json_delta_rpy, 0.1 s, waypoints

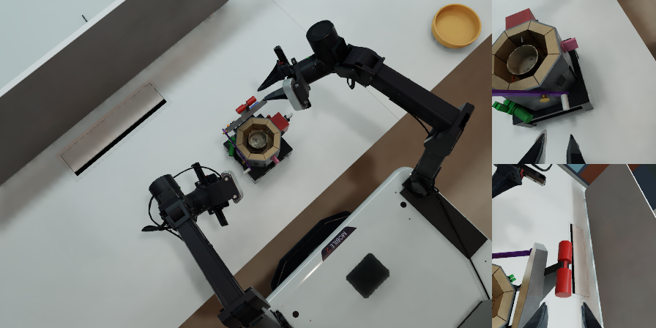R 452 -74 326, 37 85 -37, 76 -4 65, 27. L 370 130 203, -6 -78 -63, -92 29 -28, 18. Camera 204 200 1200, 17 -13 -98, -69 -73 -2

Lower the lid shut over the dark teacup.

{"right": {"position": {"x": 1.2, "y": 0.7, "z": -7.0}, "rotation": {"roll": 0.9, "pitch": 1.9, "yaw": -0.2}}, "left": {"position": {"x": 4.9, "y": -7.1, "z": -22.2}, "rotation": {"roll": -5.7, "pitch": 4.2, "yaw": 2.6}, "grip": 0.22}}
